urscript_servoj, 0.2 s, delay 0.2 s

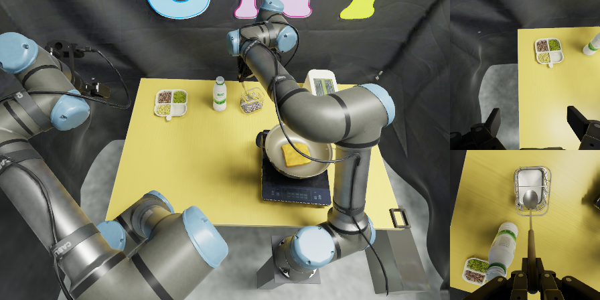R joints -69 -121 -66 -84 109 83, 674 -101 226, -14 26 -95, -89 -47 0, 13. L joints -45 -55 -109 -86 72 42, 376 367 418, 48 -1 -88, -1 -100 0, 88. Camera -177 -27 1035, 52 -1 -85, 2 -100 3
servoj([-1.2060, -2.1148, -1.1502, -1.4699, 1.8978, 1.4461]) # right
rq_move(218) # right
servoj([-0.7907, -0.9520, -1.9108, -1.4980, 1.2488, 0.7261]) # left
rq_move(0) # left

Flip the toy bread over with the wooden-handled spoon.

servoj([-1.1957, -2.1381, -1.2684, -1.3160, 1.8234, 1.4588]) # right
rq_move(255) # right
